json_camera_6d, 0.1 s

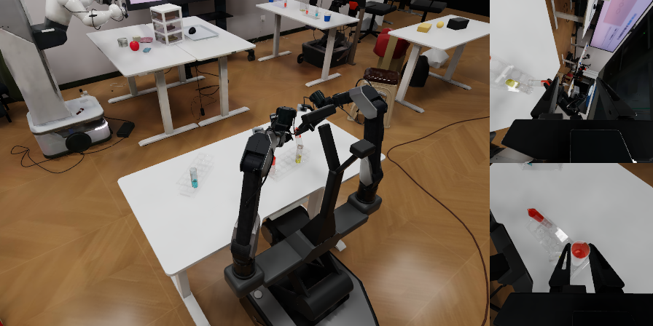R 249 -148 1498, -74 56 36, 7 -48 88, 28. L 124 -171 1331, -10 -37 92, -19 -90 -38, 64. Camera 995, 0 -77 -64
{"right": {"position": [0.249, -0.148, 1.498], "rotation": [-0.664, -0.677, -0.318, 0.067, -0.477, 0.876], "gripper": 0.028}, "left": {"position": [0.124, -0.171, 1.331], "rotation": [-0.977, 0.215, -0.016, -0.193, -0.905, -0.380], "gripper": 0.064}}

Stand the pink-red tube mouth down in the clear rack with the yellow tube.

{"right": {"position": [0.248, -0.145, 1.505], "rotation": [-0.664, -0.679, -0.311, 0.059, -0.462, 0.885], "gripper": 0.000}, "left": {"position": [0.124, -0.172, 1.331], "rotation": [-0.976, 0.215, -0.016, -0.193, -0.904, -0.381], "gripper": 0.064}}
